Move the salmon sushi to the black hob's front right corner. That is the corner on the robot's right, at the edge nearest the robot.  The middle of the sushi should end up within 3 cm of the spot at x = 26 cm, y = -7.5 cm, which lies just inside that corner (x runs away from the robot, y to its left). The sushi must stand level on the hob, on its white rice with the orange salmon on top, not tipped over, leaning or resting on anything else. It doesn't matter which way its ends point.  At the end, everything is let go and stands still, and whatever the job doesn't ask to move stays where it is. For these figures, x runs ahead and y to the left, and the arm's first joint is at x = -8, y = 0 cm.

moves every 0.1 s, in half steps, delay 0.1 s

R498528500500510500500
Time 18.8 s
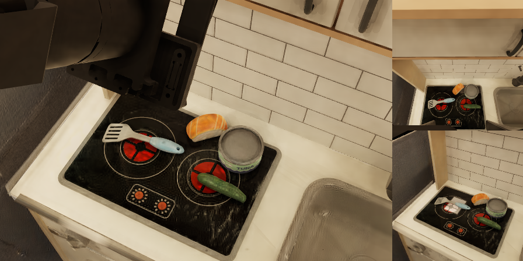C558 R489586323534566567590499456074

R496558500500520500500
R496588500500530500495
R494610498496534502495
R500610502498536502500
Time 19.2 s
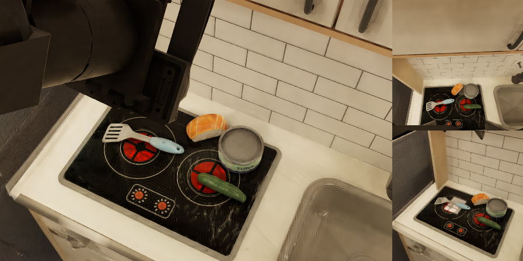C558 R488593323538566565587498451069

R506578502502532500500
R509576509504532498500
R509584513504532498500
R505606514500534500500
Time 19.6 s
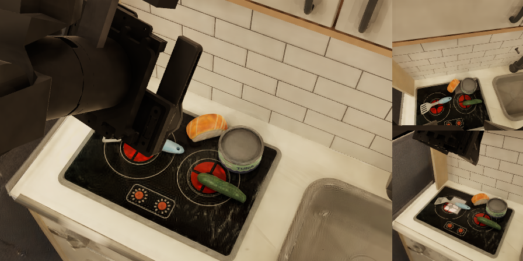C558 R487604323547564560580498440069

R504598506496528502500
R507596510496530502495
R511590517500532500495
R509604523500534498500
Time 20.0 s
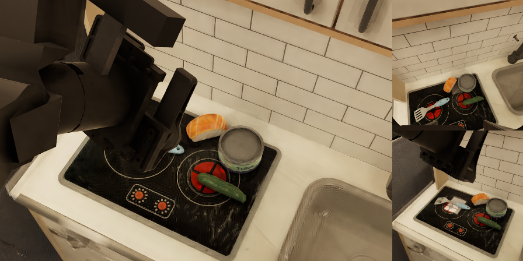C558 R488616326554565554572498431064

R504594508498528500500
R507590510498530500500
R515584521500532498500
R516596533500534498500
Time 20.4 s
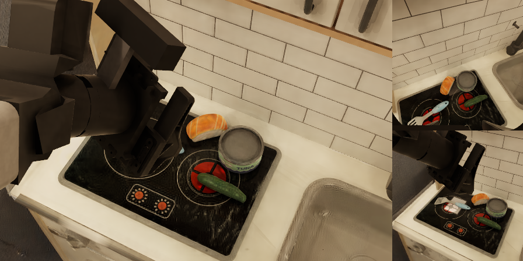C558 R489628330561565546563497422063

R511576525500528500500
R516556541506528498495
R521542555510530497495
R522548563508530496500
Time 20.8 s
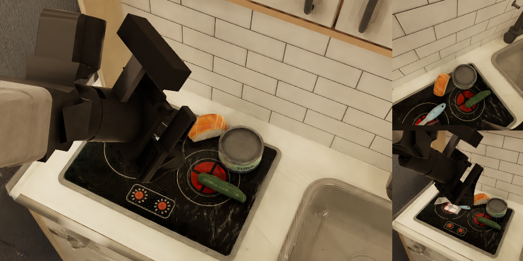C558 R490639334566566537552495415058

R517552547504526498500
R514548531500526498500
R513540523500526498500
R509536517496524498500
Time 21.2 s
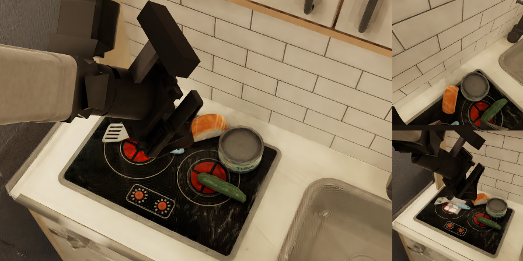C558 R494644344571563532542499409058

R504538502492522500500
R501542490488520501500
R499544480486516501500
R499544480484512501500
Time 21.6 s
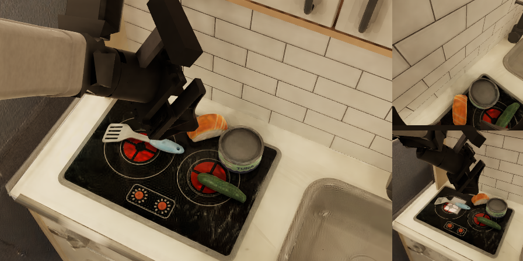C558 R496645350574561528533503406058

R499542482484508501500
R499542488484504501500
R499540486486504501500
R497538482486502501500
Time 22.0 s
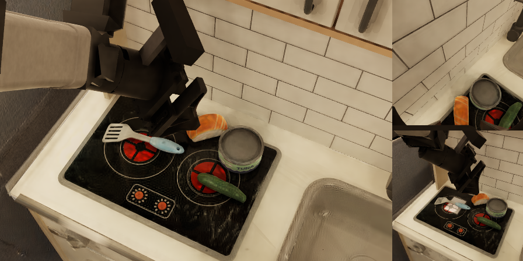C558 R496646351575561526531502405058

R497536476486502501500
R497534476486502501500
R497534476486502501500
R497534476486502501500
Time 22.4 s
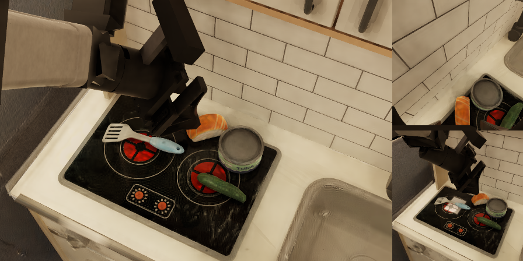C558 R497646352575561525531502405058

R497532476486502501500
R497522482490502499500
R497510488494502500500
R498502496
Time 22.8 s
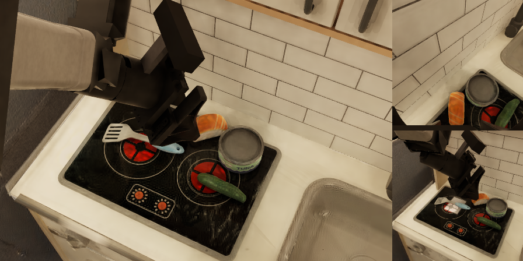C558 R496650349575563521530497405058

hold
hold
hold
hold
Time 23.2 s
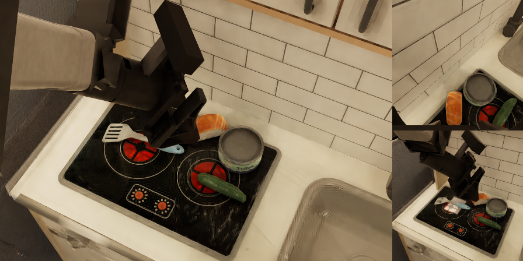C558 R496650348575563520529496405058

hold
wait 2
R507510510504500498495
R515520519506500496495
R521530523508498496500
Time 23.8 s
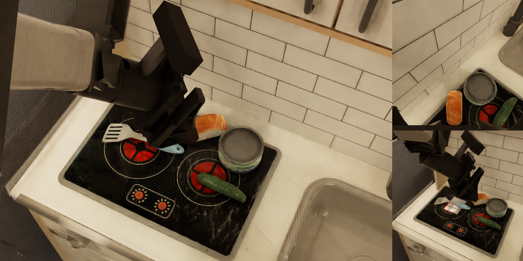C558 R496652348575563520530495405053

R524526528510498495500
R522516529512498495500
R520504525510498495500
R521502519508498494500
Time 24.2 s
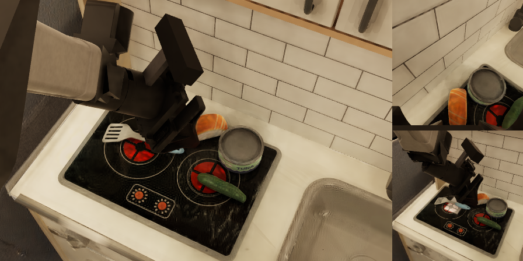C558 R497658350575562521530496405053

R523504515506498494500
R523506511504498494500
R523508509
R522508505
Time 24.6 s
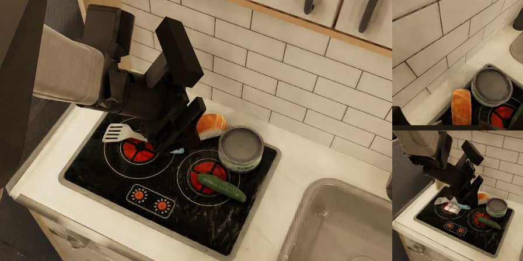C558 R497660352575562523531497405053

R522508503
R520504503
R520500503
R518498501
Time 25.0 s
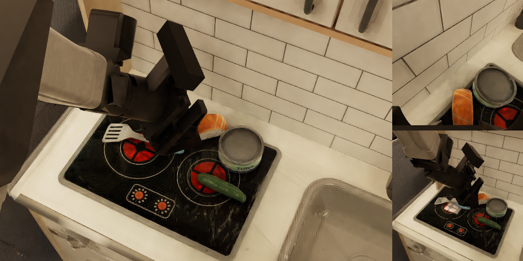C558 R497661352576561523531498405053

R518498499
R518498499
R518498499
R516498497
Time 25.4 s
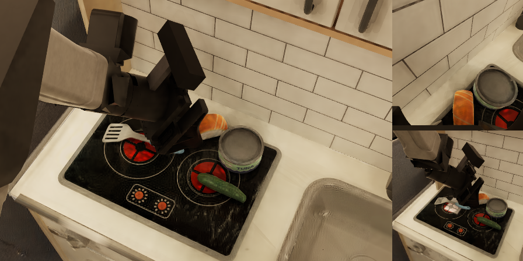C558 R498661353576561524531498405053

R508500496
R502502496
R498504494
R496506494
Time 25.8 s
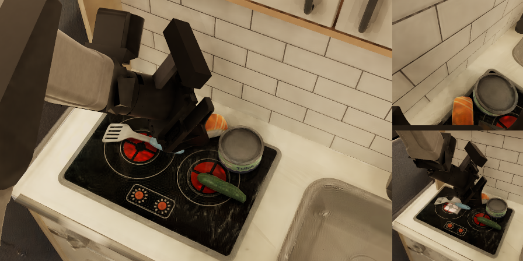C558 R500660353577559524531499405053

R496506494
R496504496
R498502498
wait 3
R498500498498500502495
R498500498498500502495
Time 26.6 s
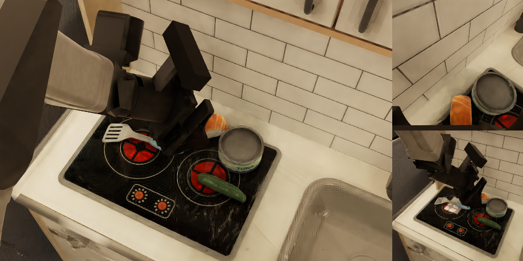C558 R500661352577560524531498405052

R498502498498500502490
R498502498498500502490
R498500500498500502495
R498500498498500502490
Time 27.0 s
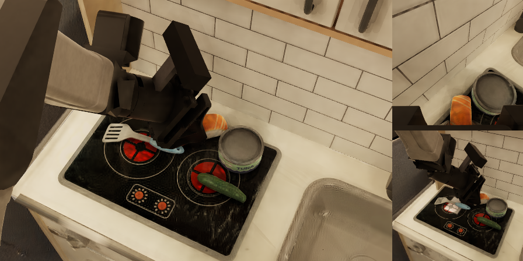C558 R500661352577560524531498405035

R498500500500500500490
R500498504500500500490
R500498504502500500490
R500498504502500500495
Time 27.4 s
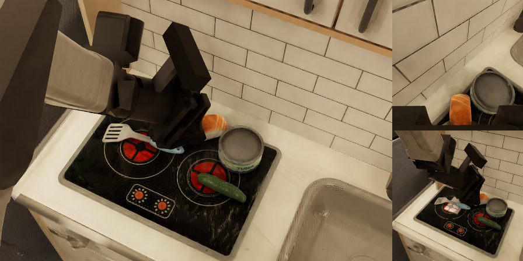C558 R500661352577560523531497405026

R500498504502500500490
R500498504500500500495
R500498504500500500495
R500480504500500500495
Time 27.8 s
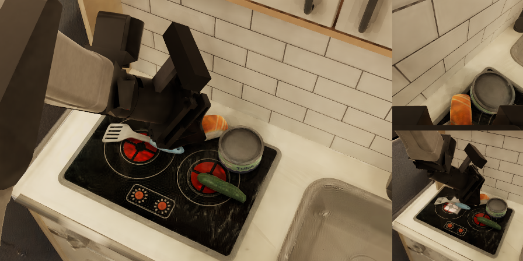C558 R500661352577560523531497405025

R500460504502500500505
R500434504
R500408506
R501410510506500498500
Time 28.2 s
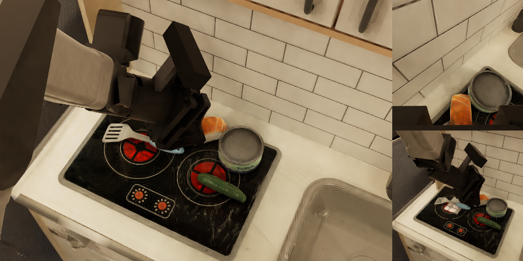C558 R500660350576562521531493405026

R503420520512500499500
R503444518512500499500
R501460510508500498500
R501464510508500498500
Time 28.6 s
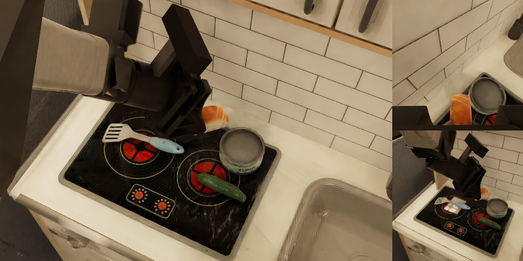C558 R500654351576561521531494405026

R501462512510500499500
R501464514510500499500
R501470512508500498500
R500486508
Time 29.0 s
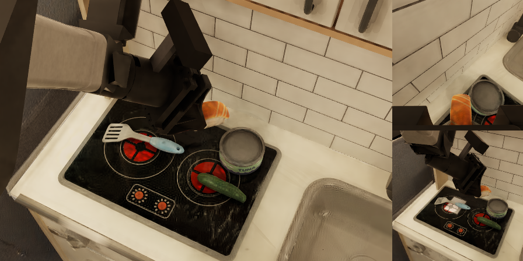C558 R500651351576561522531496405026

R500498504
hold
hold
hold
hold
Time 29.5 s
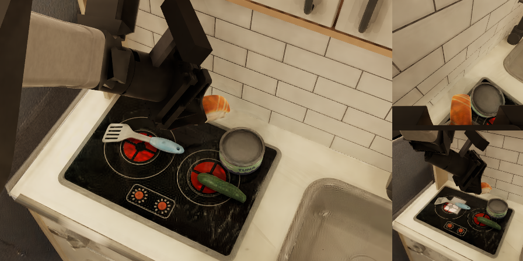C558 R500649352577560523531497405026

R500504498
R500506498
R500506498
R498506498
R498506498
R502502468
R504500438
R502500440
R508494434
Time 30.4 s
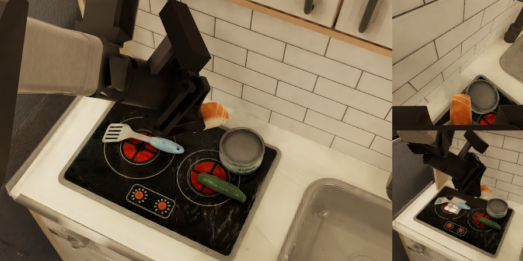C558 R499650347576561521531495405026

R514486439508500498500
R513486425508498498500
R513490419506498498500
R513494421506496498500
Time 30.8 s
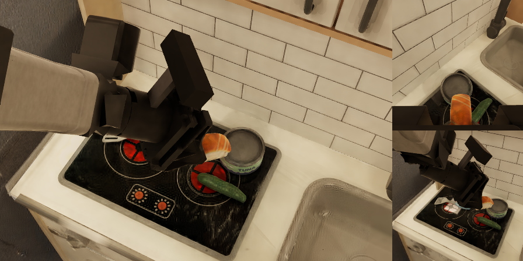C558 R500650334576562520529495404026

R511498425506496498500
R510510428506494496500
R510518438506494496500
R507520446506494496500
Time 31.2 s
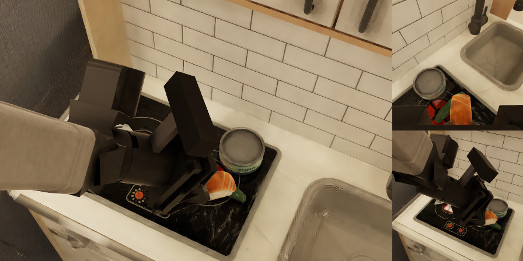C558 R501651320576562519528495404026

R508514460506494496500
R507512480508494496500
R508512494510494495500
R506516498508494496500
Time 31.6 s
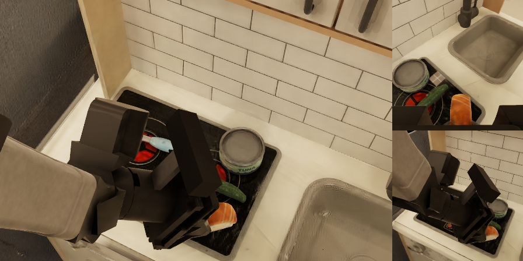C558 R501655313576562520528495404026

R504522494504494496500
R503530488
R501530484
R499530484
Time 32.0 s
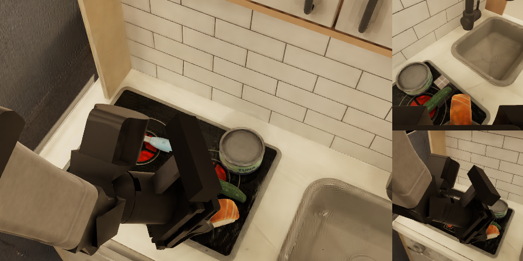C558 R502656314577560523529499404026

R501528484
R501530484
R499526484
R499520484
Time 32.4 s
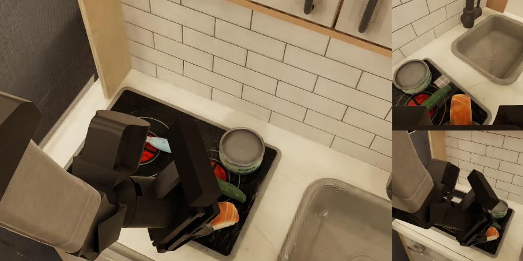C558 R502659314577560523529500404026

R499516484
R499516482494498502500
R499516482494498502500
R497516482494498502500
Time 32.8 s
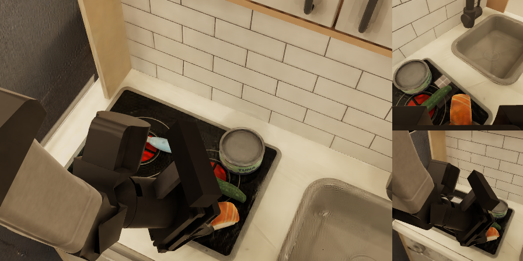C558 R502659315577559524529500404026

R497516482494498502500
R497512488
R500504496
hold
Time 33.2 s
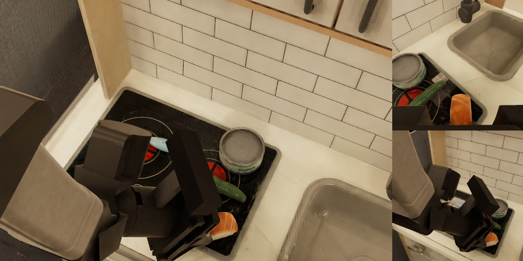C558 R502661312576561522530497405026

R502498504
hold
hold
hold
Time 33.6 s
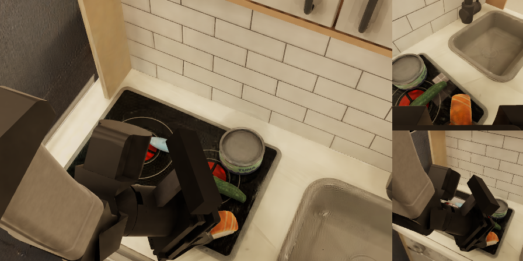C558 R502661312576561523530498405026

R500500500500500500520
R500500500500500500520
R500500500500500500514
hold
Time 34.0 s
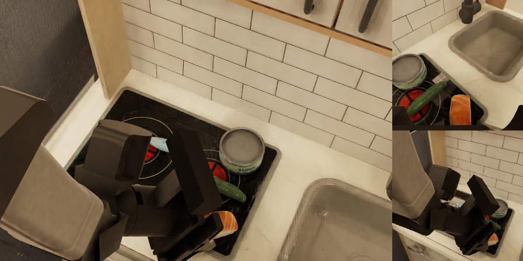C558 R502661312576561523530498405047

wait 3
R494480498
R488460495
R471426490500500500511
R453400485500500500511
